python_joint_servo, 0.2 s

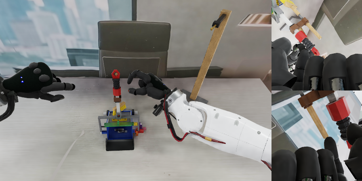R joints -42 -48 9 -84 7 -19 -30, 517 -3 270, -9 99 -7, -99 -10 -10, 25, tips -18 -131 192, -8 -161 192, -19 -117 104, -8 -115 99, 5 -116 88. L joints 20 -9 0 -102 54 -25 39, 447 198 311, 15 -52 -84, 60 -63 49, 21, tips -16 141 198, -11 164 191, -13 122 113, 1 121 103, 13 122 90. Camera 90 -16 695, 69 -1 -73, -2 -100 0
right.servo_j([-0.727, -0.846, 0.156, -1.469, 0.129, -0.335, -0.516])
right.gripper.move(0.025)
right.move_thumb(-0.018, -0.131, 0.192)
right.move_index(-0.008, -0.161, 0.192)
right.move_middle(-0.019, -0.117, 0.104)
right.move_ring(-0.008, -0.115, 0.099)
right.move_little(0.005, -0.116, 0.088)
left.servo_j([0.348, -0.149, 0.002, -1.772, 0.945, -0.433, 0.688])
left.gripper.move(0.021)
left.move_thumb(-0.016, 0.141, 0.198)
left.move_index(-0.011, 0.164, 0.191)
left.move_middle(-0.013, 0.122, 0.113)
left.move_ring(0.001, 0.121, 0.103)
left.move_little(0.013, 0.122, 0.090)

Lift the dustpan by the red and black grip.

right.servo_j([-0.757, -0.860, 0.179, -1.488, 0.261, -0.333, -0.507])
right.gripper.move(0.032)
right.move_thumb(-0.019, -0.130, 0.192)
right.move_index(-0.010, -0.164, 0.193)
right.move_ring(-0.009, -0.115, 0.098)
left.servo_j([0.358, -0.138, 0.007, -1.776, 0.952, -0.421, 0.704])
left.gripper.move(0.024)
left.move_index(-0.011, 0.164, 0.190)
